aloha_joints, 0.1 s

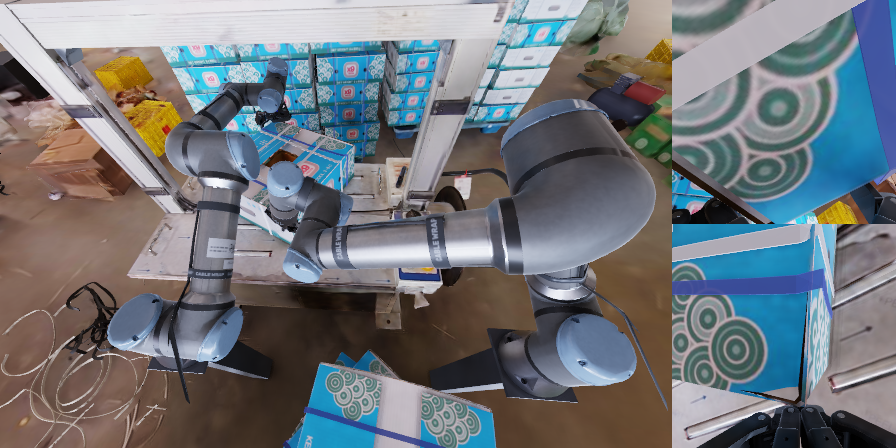R joints -11 -123 -85 -45 79 101, 328 225 132, 25 25 -94, -37 -87 -33, 0. L joints -92 -150 -35 -73 112 145, 904 403 135, 20 37 -91, -58 79 19, 88. Camera -115 3 757, 59 7 -80, 7 -100 -4
[-1.612, -2.615, -0.610, -1.282, 1.960, 2.534, 1.00, -0.192, -2.139, -1.487, -0.777, 1.375, 1.769, 0.00]

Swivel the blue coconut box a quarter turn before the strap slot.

[-1.605, -2.620, -0.590, -1.320, 1.960, 2.524, 1.00, -0.195, -2.131, -1.488, -0.791, 1.376, 1.765, 0.00]
